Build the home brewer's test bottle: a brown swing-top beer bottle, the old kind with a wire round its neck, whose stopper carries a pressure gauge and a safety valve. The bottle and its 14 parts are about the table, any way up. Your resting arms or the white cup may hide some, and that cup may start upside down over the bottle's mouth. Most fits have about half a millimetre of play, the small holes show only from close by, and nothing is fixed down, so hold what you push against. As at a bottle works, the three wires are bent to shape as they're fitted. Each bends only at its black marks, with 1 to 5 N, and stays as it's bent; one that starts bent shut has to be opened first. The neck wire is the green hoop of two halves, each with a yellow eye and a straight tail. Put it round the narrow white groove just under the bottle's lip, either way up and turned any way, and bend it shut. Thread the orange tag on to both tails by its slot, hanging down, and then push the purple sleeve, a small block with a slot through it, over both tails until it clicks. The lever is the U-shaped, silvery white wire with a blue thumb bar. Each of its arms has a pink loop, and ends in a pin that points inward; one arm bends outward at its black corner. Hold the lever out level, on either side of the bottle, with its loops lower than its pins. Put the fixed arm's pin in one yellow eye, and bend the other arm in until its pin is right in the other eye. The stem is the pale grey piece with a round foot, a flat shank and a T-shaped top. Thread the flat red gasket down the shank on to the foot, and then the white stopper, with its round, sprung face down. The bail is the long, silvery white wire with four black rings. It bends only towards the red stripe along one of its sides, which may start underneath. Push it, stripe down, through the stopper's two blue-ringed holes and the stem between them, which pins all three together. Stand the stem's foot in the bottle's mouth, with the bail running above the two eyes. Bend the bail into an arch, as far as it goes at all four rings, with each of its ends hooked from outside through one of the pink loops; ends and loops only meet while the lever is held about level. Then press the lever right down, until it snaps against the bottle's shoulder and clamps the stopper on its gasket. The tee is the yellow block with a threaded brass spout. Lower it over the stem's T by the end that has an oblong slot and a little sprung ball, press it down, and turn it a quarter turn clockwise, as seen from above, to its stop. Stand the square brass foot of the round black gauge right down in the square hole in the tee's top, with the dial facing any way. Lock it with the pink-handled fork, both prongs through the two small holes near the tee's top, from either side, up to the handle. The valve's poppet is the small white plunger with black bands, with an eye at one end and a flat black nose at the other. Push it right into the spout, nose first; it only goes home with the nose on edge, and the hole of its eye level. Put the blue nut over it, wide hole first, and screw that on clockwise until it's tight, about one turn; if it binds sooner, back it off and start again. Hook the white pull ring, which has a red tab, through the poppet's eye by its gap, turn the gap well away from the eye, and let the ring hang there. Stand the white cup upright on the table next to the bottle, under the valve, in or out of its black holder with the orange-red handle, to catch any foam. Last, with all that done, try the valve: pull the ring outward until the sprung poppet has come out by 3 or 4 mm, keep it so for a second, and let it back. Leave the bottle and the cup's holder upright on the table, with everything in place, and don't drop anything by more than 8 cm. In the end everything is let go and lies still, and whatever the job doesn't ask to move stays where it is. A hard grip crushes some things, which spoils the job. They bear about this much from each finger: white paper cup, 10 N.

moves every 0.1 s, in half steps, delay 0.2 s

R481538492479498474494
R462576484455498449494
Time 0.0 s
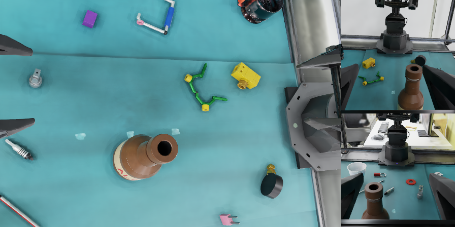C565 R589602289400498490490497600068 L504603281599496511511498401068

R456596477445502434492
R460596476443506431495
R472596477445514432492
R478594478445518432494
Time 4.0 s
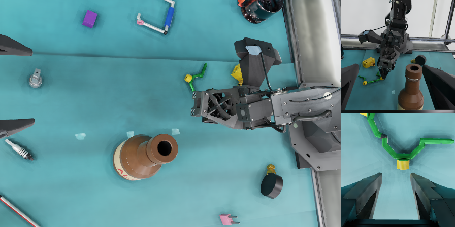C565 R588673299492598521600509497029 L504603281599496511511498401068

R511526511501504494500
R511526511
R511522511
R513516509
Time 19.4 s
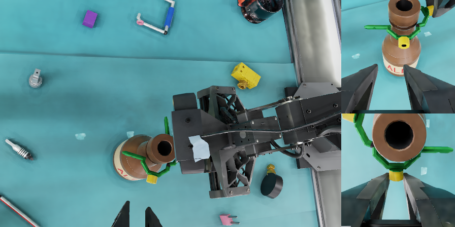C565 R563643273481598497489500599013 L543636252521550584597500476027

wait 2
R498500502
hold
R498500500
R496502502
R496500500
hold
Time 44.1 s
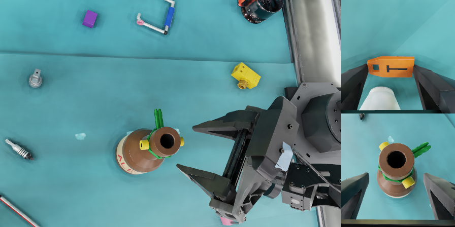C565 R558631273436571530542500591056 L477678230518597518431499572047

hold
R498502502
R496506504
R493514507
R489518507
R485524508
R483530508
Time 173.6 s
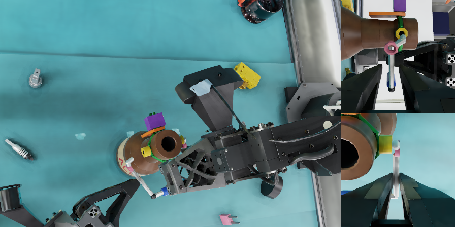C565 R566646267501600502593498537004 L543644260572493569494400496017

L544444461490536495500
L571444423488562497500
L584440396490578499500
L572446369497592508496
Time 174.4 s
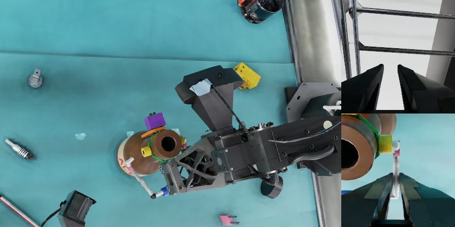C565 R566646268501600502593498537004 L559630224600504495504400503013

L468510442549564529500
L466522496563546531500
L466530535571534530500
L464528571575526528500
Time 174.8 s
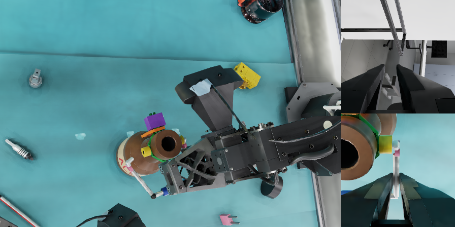C565 R566646268501600502593498537004 L554634210588528462519405475012

L462524588578524526500
L457516618581520531495
L451512640585514533495
L460494663582500527500
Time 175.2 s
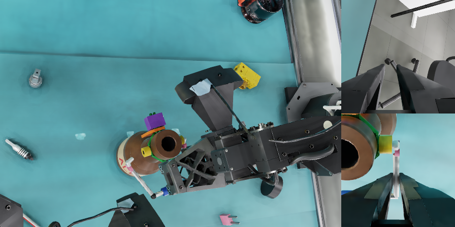C565 R566646268501600502593498537004 L546643221571563468526434429010

L469480674580490521500
L485472653563484511496
L496470626550482505500
L519498585528486499500
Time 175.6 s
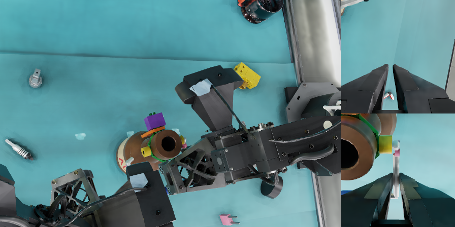C565 R566646268501600502593498537004 L537646246556583503531482407002

L538522556512492497500
L533524530502494496500
L520510516
L513498507
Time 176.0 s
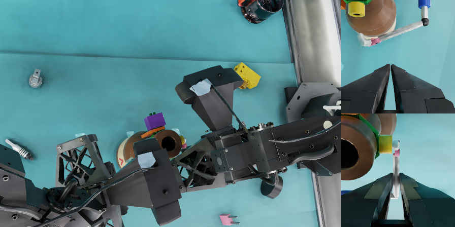C565 R566646268501600502593498537004 L538647260554582520536500407000

L511496507
L509496507
L507496507
L504498504
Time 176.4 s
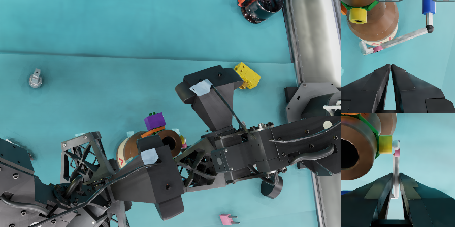C565 R566646268501600502593498537004 L540648261554581521536499407000

L504498500
hold
hold
hold
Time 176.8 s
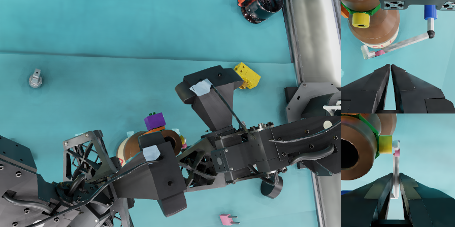C565 R566646268501600502593498537004 L540648261555581521538499407000

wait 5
L506498505
L512498505
L512498505
L510500503
L512500503502502502500
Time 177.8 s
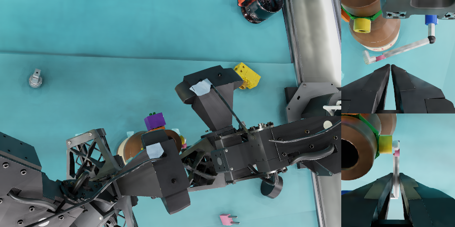C565 R566646268501600502593498537004 L542647262555581521538498408000

L510500503
L508500505
L507498509
L507496509
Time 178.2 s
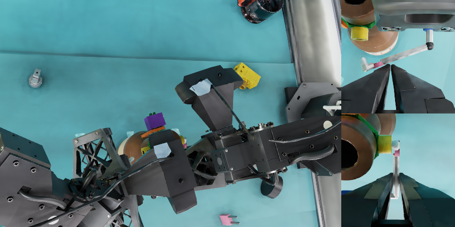C565 R566646268502600502593498537004 L543648262554581521537499407000

L507496511
L507498511
L505498511
L503498508
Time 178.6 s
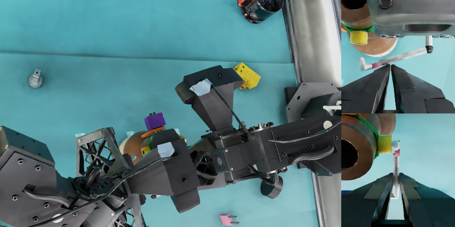C565 R566646268502600502593498537004 L544647263554581521537499407000

L503498506
L503498508
L501498506
L501498506
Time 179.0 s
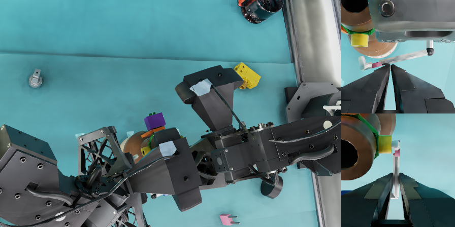C565 R566646268502600502593498537004 L545647263554581521537499407000

L502498504
hold
hold
hold
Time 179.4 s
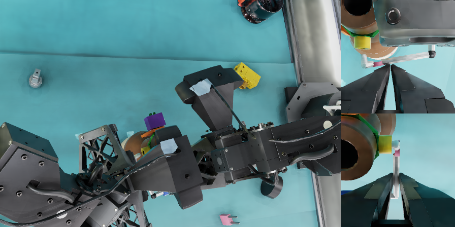C565 R566646268502600502593498537004 L545647264554581521537499407000

hold
L500500500
R500502500500502498497 L500502500500502498500
L500502500500502496500
R500500500500502496497 L498502502
L494506499
L492506499
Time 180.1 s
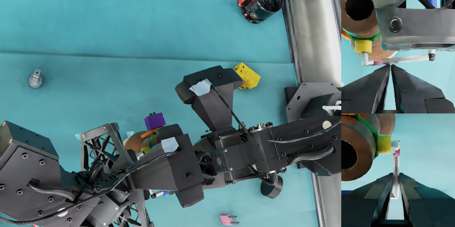C565 R567646268502600502593497536004 L546647264555580521537499407000

L492506499
L494506499
L494504499
L494500499
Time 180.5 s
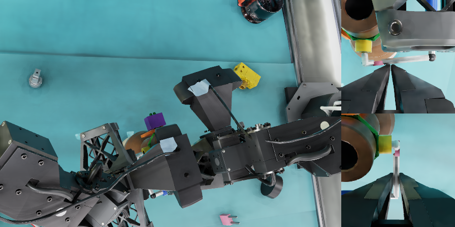C565 R566646267503600502593496536004 L546647264556580521537499407000

hold
L498498496
L498498496
L500498496
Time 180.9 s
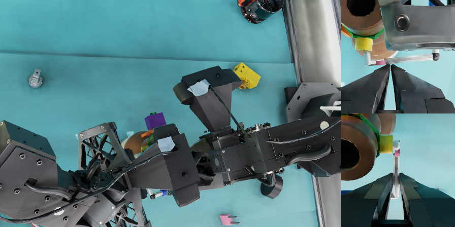C565 R566646267503600502593496536004 L545648264555580521537499407000

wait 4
L502500498
L504498498
L504496498
L506496499
L508496497500502500500
L510494497
L510496499
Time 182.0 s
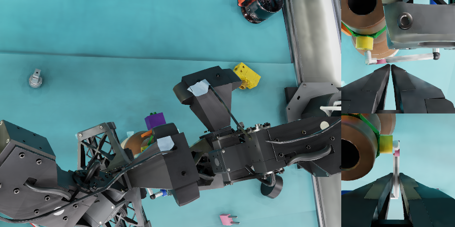C565 R566646267503600502593496536004 L545648264555581521537499407000

L512498501
L512498501
L512500501
L512502503
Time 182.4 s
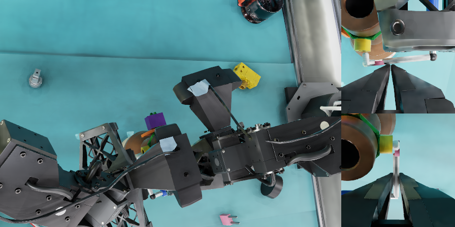C565 R566646267503600502593496536004 L545647264555581521536499407000

L512502503
L513502505
L512504505
L512502505
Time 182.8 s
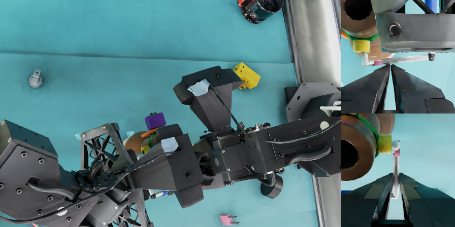C565 R567646267504600502593496536004 L546647264555581520536499407000

L512502505
L512502505
L509502507
L507500507
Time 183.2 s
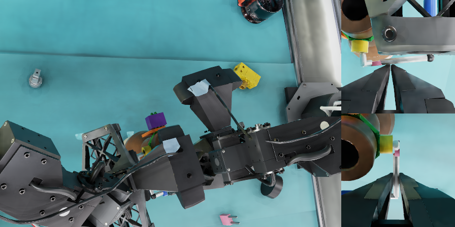C565 R567646267504600502593496536004 L546647263555581520536499407000

L505498507
L505498507
L505498507
L505498507
L505498507
L505496507
L505498507
L505498507
L505498507
L500498504
L494498501
L492500499
L486500497
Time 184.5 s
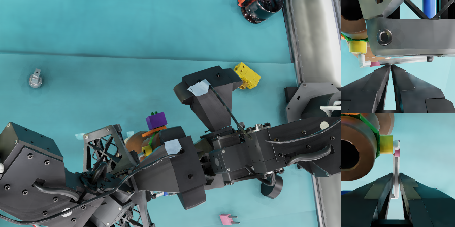C565 R567646267504600502593495536004 L546648263555581520536499407000

L482500496
L481500494
L483498494
L485500492
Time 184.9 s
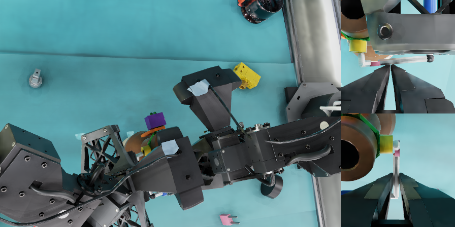C565 R566646267503600502593496536004 L546648263555581521537499407000

L487500491
L487502491
L487502491
L487502491
L491500491
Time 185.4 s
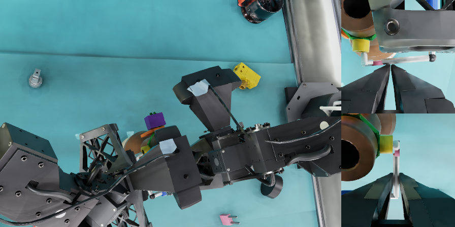C565 R566646267503600502593496536004 L545648264556580521537500407000

L493500491
L497500494
hold
hold
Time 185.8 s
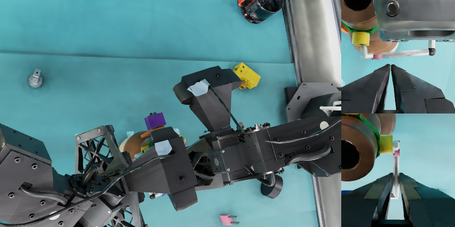C565 R566646267503600502593496536004 L544648263556580521536499407000

hold
L478480496
L455462491
L448470482496502498514
L452492479490504497505
L470522446472504497500
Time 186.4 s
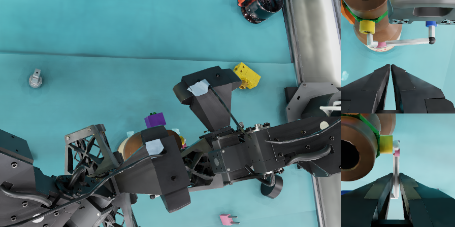C565 R566646267503600502593496536004 L538643262556580520536498407003

L489536414454504493500
L512540373431502485506
L524538350414498479507
L540526357408486476507
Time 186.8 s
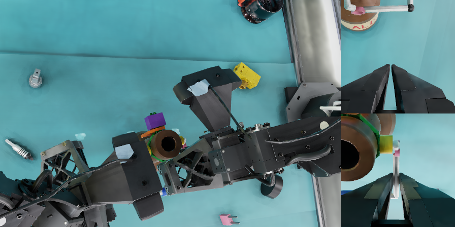C565 R566646267503600502593496536004 L535646251560580503534478409001

L547514378408476474505
L548502407412472474500
L542492426414472475500
L543488474427462468500
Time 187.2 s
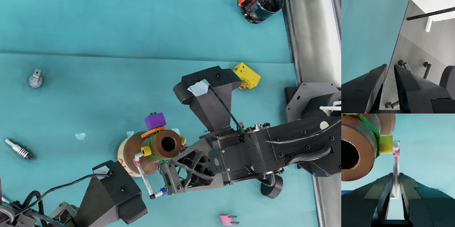C565 R566646267503600502593496536004 L542648228574560469534428440007

L547488515435448465500
L539494569452432465506
L529500606464422464506
L504508635482416466506
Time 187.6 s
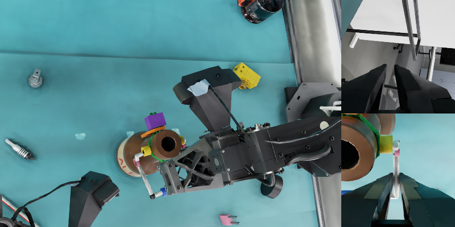C565 R566646267503600502593496536004 L549643224592527470525404488008

L482514649493412469500
L454516650507414475500
L434516648516414478500
L450516595515444490500
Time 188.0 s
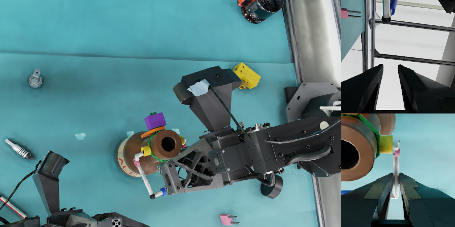C565 R566646267503600502593496536004 L550642246598505517503400509015

L471514543510474499500
L488514515508492503500
L493514505508498505500
L496514504506500505500
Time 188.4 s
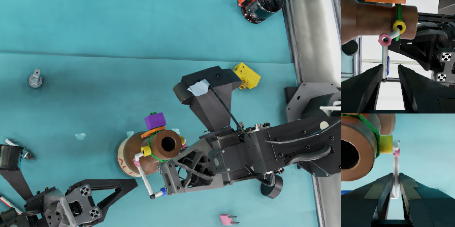C565 R566646267503600502593496536004 L543643261589495546493400504015

L496514504506500505500
L498510502
L498506502
hold
